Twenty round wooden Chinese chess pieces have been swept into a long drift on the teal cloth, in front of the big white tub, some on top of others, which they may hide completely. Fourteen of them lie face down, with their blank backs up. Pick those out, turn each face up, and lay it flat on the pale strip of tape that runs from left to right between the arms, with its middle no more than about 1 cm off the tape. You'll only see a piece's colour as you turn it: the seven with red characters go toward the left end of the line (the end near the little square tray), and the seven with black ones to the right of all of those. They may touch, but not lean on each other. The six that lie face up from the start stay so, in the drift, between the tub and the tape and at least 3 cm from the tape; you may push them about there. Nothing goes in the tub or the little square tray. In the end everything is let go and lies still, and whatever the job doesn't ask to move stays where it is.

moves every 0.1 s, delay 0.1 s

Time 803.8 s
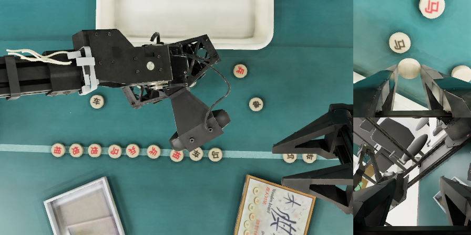C587 R526647243400500492495570572044 L497707277522597509417523450022

L503463471498497462490
L503464469498497462490
R489522500501501500500 L502466467496498462490
R478543500501503500500 L501469466495499462490
R474558500500503499500 L502471465493500462490
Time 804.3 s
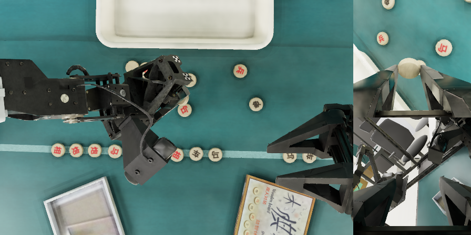C587 R522653243400500494496569572044 L499693264570571507444562445022

R476561499500503500500 L501473465492502463490
R477555500501503500500 L500475465492502463490
R476546499501503501500 L499477465491500463490
R475531498501503502500 L498484470490500467490
R476520498501502502500 L496490475489500471490
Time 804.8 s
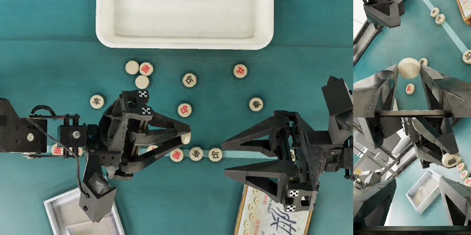C587 R510678244400502500501570572044 L500682249598522499482575436022

R479509499 L496493483491500478490
R484503499501501501500 L496496487494500484490
R487498500 L496500493496500492490
R488496500 L496502497498500497490
R490496500 L497502499
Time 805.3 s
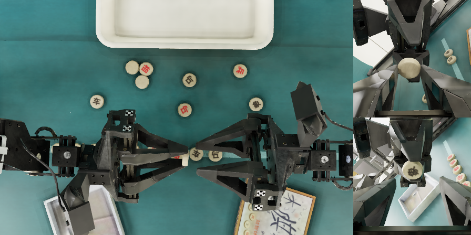C587 R503682243400502501502570572044 L500680244600499498499571430022

R493496500 L497502499
R492496500 L497502499
R491495500 L497503499
R490495501 L497503499
R491495502 L498501499
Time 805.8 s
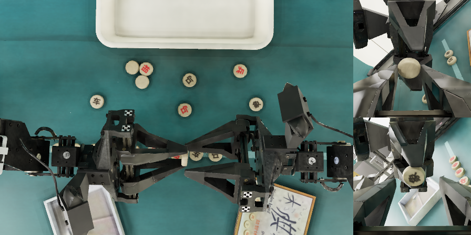C587 R499682243400502501502570571044 L500680244600499498499571429022

R494496502 L498502499
R498495502
R500494501
R500495502
R500494501
R500495501
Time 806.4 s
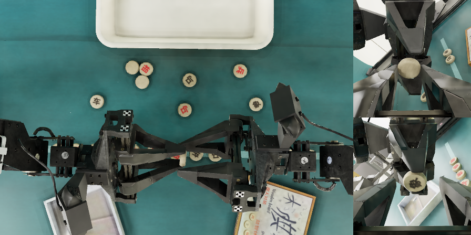C587 R497682243400502501502570572044 L499681244600499498499571429022

R500494501
R501495501
R501494500
R501496501
R501499500
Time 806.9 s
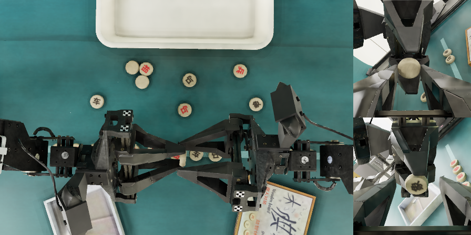C587 R497681243400501501502569572044 L499681244600499498499571429022

hold
hold
hold
hold
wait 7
R500500499500500500466
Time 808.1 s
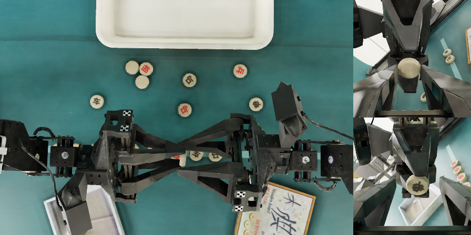C587 R497680243400501501502569572044 L499681244600499498499571429022

R500500499500500500466
R500501500500500500479
R500500500500500500490
R500500500500500500490
R499500500500500500490
L500501499500500501515
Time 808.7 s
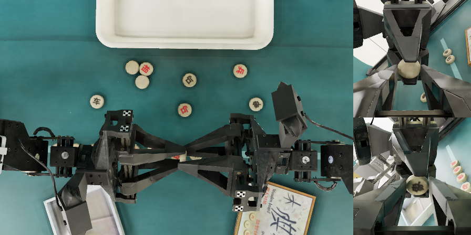C587 R497680244400501501502569572021 L499681244600499498499571429022

L500501501500499501515
L500499500500500500511
hold
hold
L501498500
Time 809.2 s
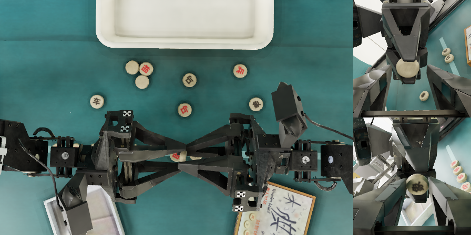C587 R497680244400501501502569572021 L499681244600500498498571429035

hold
R502500500 L486498501
R504500500 L470499501
R510504499503498489490 L473500508507500511500
R514506500506496477490 L484501516514501522500
R519509500507494470490 L491507523517501530500
R521512502508494467490 L491511530517501532500
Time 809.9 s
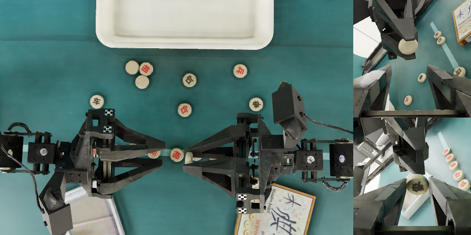C587 R501682243403522497513564576021 L491682247598522498481578440035

R524516502508494466490 L492514530516502533500
R523515501508494467490 L495514530515502532500
R523514501507495468490 L496516530514503532500
R520512505508498471490 L497517529512504532500
R514507502506496480490 L499509521508502520500
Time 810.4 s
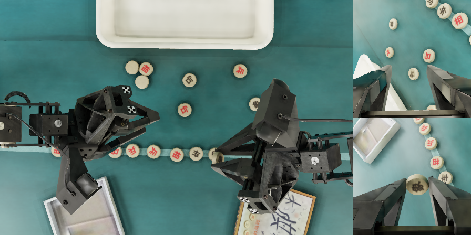C587 R512690244426568497535542584021 L486692259574568504439569461035

R515509498504495478490 L499512520506504521500
R519511496501496473490 L499519522506505526500
R522514497503495469490 L497524526504506532500
R523517499504494467490 L496526526503508534500
R522519499504493472490 L495526523501510534500
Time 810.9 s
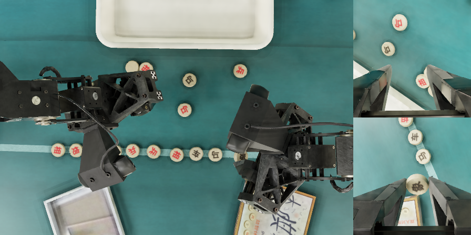C587 R522695244460591497539520590021 L484701268540591506412540475035

R521518499504493478490 L495525520499511533500
R520520499503494481490 L497521517498510527500
R521522498502494482490 L498518513497508522500
R519523498501496484490 L499512509498504512500
R516523498501498487490 L501507507499501505500
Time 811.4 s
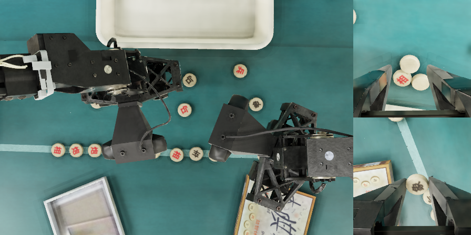C587 R533704244489599498535505594021 L481711273503600502401503488035

R509519497501499491490 L502503505
R505516497500499494490 L503500504
R502514497500500496490 L503499504
R500514498 L503498504
R500513498500500497490 L503498504
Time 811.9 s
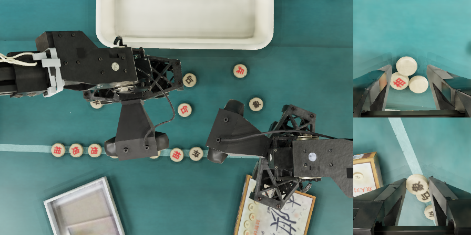C587 R535711244497600499534502594021 L481712274502600502401502487035

R500512498 L503498505
R501511498 L503499504
R501510498500500498490 L502499502
R502509498
R502508498500500497490
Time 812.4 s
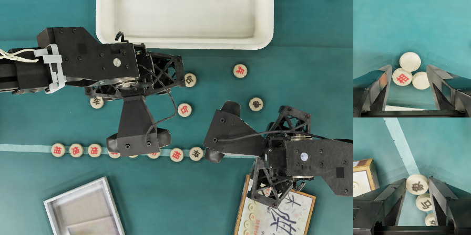C587 R535714244499600499534501594021 L482712275502600502401502487035

R502506498500500497514
R502504498500500498511
R500502498500500499507
R500502498
R500502498
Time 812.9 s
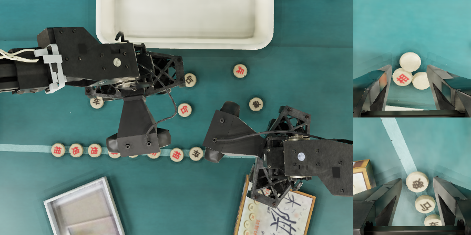C587 R536715244501600499534501594032 L482712275502600502401502487035

R500501498
hold
hold
hold
hold
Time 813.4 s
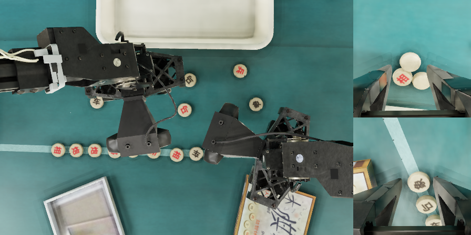C587 R536716244501600499534500594032 L482712275502600501401502487035

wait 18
L499504500
L500506501
L499509501500500501500
L500508500
L499507500
L499508500500500501500
L499508501
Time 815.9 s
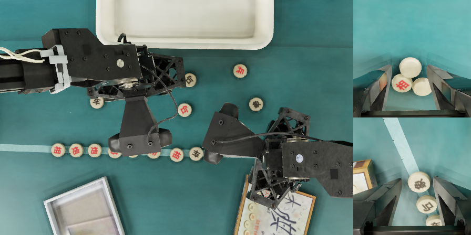C587 R536716244501600499534500594032 L482715275501600501401501487035

L499505501
L500502501
hold
hold
L500501500500501500476
L501501500500501500476
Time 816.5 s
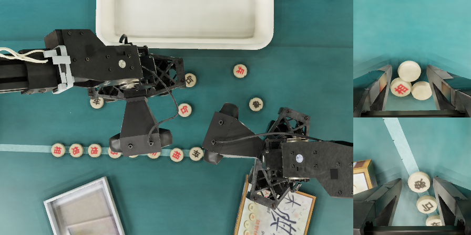C587 R536716244501600499534500594032 L481716275500600501401500487026

L500501500500500500485
L500501500500500500491
L499501500500500501491
L500501500500500500491
R500488500 L499491501
R500476501 L500479500
R499479500 L504470497502495488490
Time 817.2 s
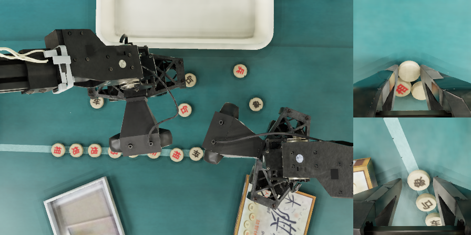C587 R536713244502600499534500594032 L481716275498600501401498488021

R498487500 L509462493504490476490
R494483500499502513513 L511463487503488469490
R489474500498505525513 L510466482502489467490
R486469500497507531507 L512468477499490467490
R486470500496507532500 L512470475497491466490
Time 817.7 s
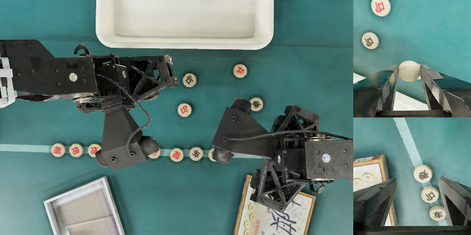C587 R532704243478598498538510592044 L486701270539592507412539472021

R484473500495507532500 L512471474494492466490
R482473500494507533500 L513472473493493466490
R480475500494507533500 L513474473490493467490
R479475501493507533500 L513474472489495467490
R481481504495507528500 L513476470488499467490
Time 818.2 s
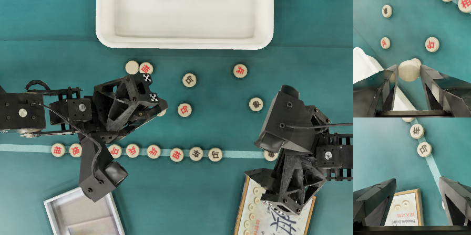C587 R522691243433574495535538586044 L492690259578562505446571456021

R487488501495503520500 L508484478492500478490
R485487499495501522500 L507489479491499479490
R481489499496501527500 L507491478487498476490
R478488502495504531500 L509488473484497471490
R477490503494507532500 L508489475485498473490
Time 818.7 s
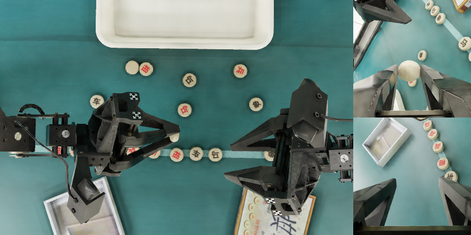C587 R513683243409540494521558579044 L498683250596526499478579442021

R478493503494507531500 L505491479486499476490
R482496501495506527500 L502495485488500483490
R485498501495505524500 L502495489490500486490
R487499500497503514500 L501496493494500492490
R488499501499501507500 L501496495497500496490
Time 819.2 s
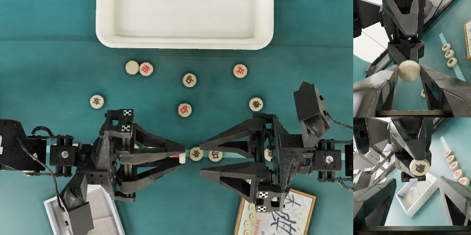C587 R504680243400502501503570572044 L499681244600501498498572430021

R490500500 L500497497
R492501501 L500499497
R492501502 L500498496
R490502502 L500497497
R490502503 L500497497
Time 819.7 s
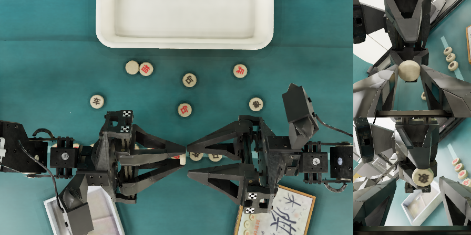C587 R500680243400500501501570572044 L499681243600500499499571430021

R491502504 L500498498
R494502503
R497502503
R500502503
R500502503
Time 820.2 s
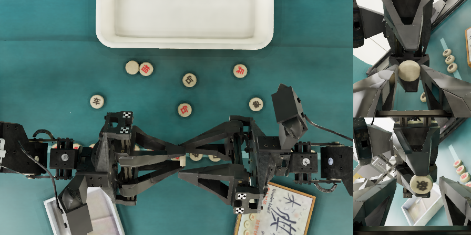C587 R497680243400500501501570571044 L499680243600500498499571429021

R500502503
R500501503
R500501502
hold
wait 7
R500500500500500499467
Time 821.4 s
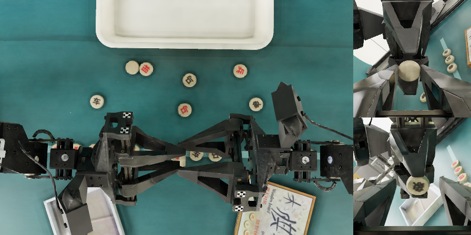C587 R497681243400500501501570572044 L499680243600500498499571429021

R500499500500500500467
R500499500500500500479
R500499500500500500490
R500499500500500500490
R500499500500500500490
L500500500500500500516
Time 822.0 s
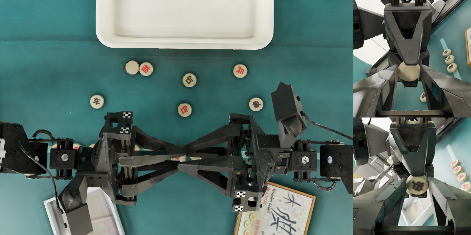C587 R497681243400501501501569572021 L499680243600500498499571429021

L501499500500500499516
L500499499500501500511
hold
hold
hold
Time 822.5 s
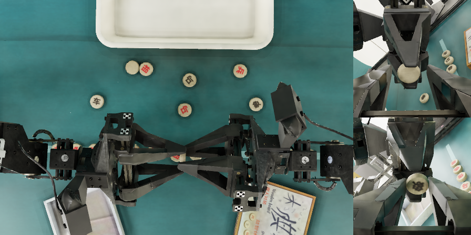C587 R497681243400501501502569572021 L499680243600500497498571429035

hold
R503500500 L485501501
R504500500 L470500501
R509503500503498488490 L464500501500500500510
R513508500506496477490 L466501500500500500510
R516512500508495469490 L477503499500500501505
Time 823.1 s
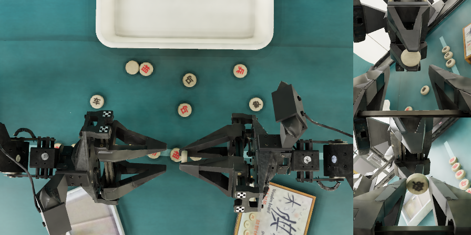C587 R499680243401512499507567574021 L490679243600499498499571429044

R517514501508494467490 L488503499
R519517499507494466490 L494504499
R517515500507495467490 L495504500
R518516501507495468490 L496504499
R516514502507497471490 L496504499
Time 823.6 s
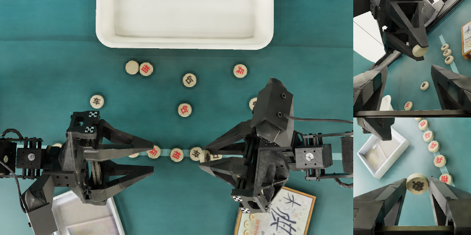C587 R507688243420560495530548582021 L488679243600499498499570429044

R510509502505497479490 L497502500
R511510499504495478490 L498502500
R515514496501496473490
R517517498502496469490
R519521500504495466490
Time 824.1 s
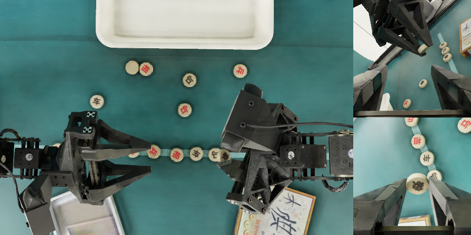C587 R515693243449586496538527588021 L487680243600500498499571429044

R517520500504494469490
R517520499504493473490
R517522499503494478490
R518524499502495483490
R515525499501497486490
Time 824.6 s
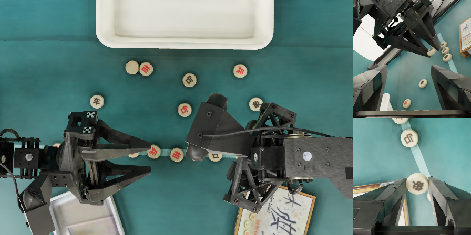C587 R524701244486599498536507593021 L487680243600500498499570429044

R512526498501498488490
R508522498501499491490
R504517498500500494490
R502514497500500496490
R500515497
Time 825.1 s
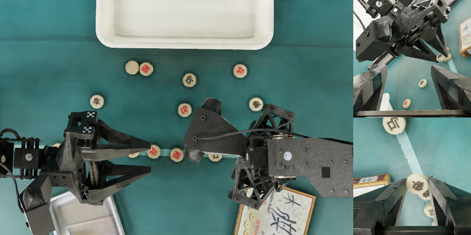C587 R527709244497600499535502594021 L487680243600500498499570429044

R500515497500500497490
R500514497
R500512498
R500510498500500498490
R500509497
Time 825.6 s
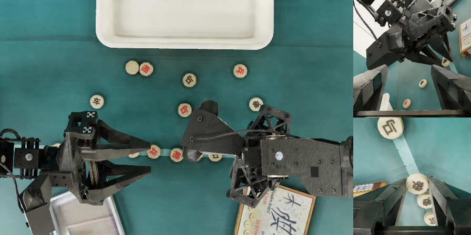C587 R528714245499600499535501594021 L487680243600500498499570429044

R501509497
R499505497500500499514
R500504498500500498511
R501504497500500498507
R501503497
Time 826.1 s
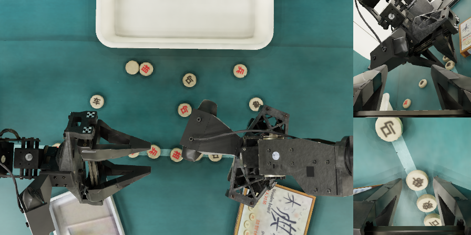C587 R528715245500600499535501594032 L487680243600500498499570429044

R501504497
R500503498
R500501498
hold
hold
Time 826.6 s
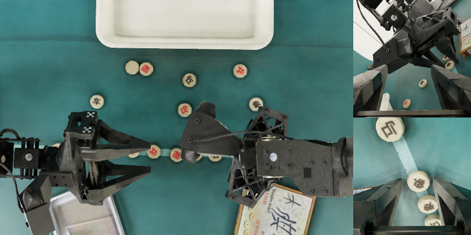C587 R528716244501600499535500594032 L487680243600500498499570429044

hold
hold
R500488500 L500503510504499512485
R500476499 L499505519507499523485
R498471499499503514500 L499511530508499531491
R496469500497506527500 L499515534507499533500
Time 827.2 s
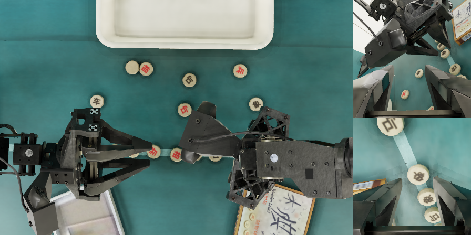C587 R527711244498600499536501593032 L486682247597523498482572433030

R498472500496507535500 L501516535506498533500
R501475500496507536500 L502517534506497533500
R502477501495507536500 L502520534505496533500
R502479500494507536500 L502520534504496533500
R503480500493507535500 L502522535503496533500
